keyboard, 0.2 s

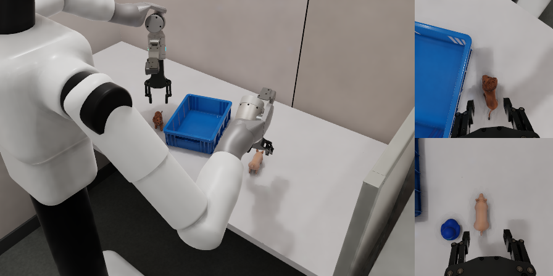R 147 795 941, 19 85 50, 93 0 -37, 55. L -169 793 1205, 0 93 -36, -100 0 0, 47. Camera 905, 0 62 78, 100 0 0

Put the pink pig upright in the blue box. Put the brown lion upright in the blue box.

R> d1 f14 w19 x1 L> a2 f18 w2 q2 x1
